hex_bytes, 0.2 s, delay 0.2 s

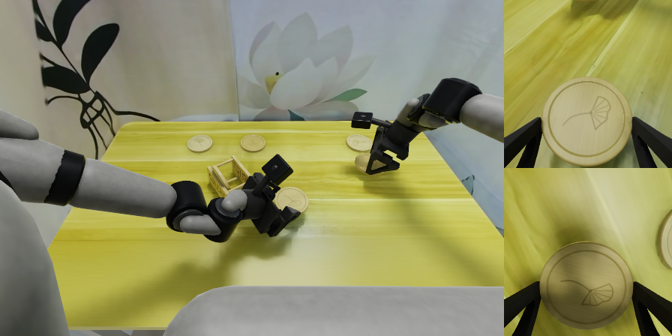R 314 457 464, -23 97 11, 44 0 90, 76. L 71 448 327, 74 52 43, 49 1 -87, 74. Base. Camera 499, 0 72 69, 100 0 0

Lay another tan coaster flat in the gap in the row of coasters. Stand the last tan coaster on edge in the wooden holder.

8008008008008008004F280C7EF7F681080A7F3568800800800
